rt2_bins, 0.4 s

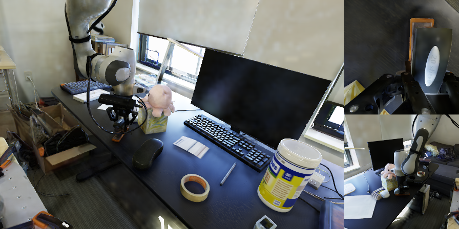R 499 136 32, 0 1 -100, -55 83 1, 33. Camera 56 -452 466, 73 54 -42, 64 -75 16

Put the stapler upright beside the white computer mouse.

0 128 128 128 128 128 128 255
